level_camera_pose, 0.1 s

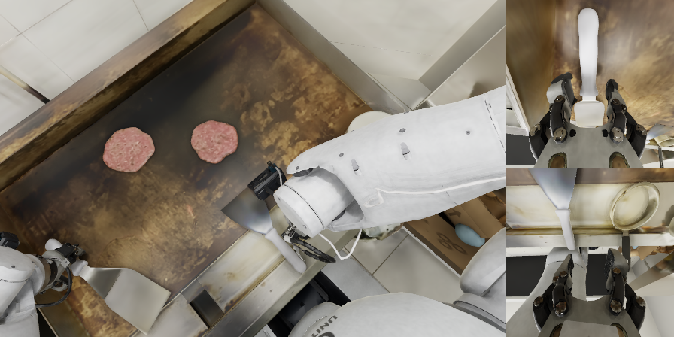R 111 624 41, 9 99 -10, 74 0 67, 59. L -420 706 -40, -12 99 8, 49 -2 87, 55. Camera 752, 0 97 25, 100 0 0
R528656260509599490574500567059 L395676240488599508549498587055

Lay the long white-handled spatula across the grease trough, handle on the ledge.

R528656260509599490574500567060 L394681239488599507549500587056
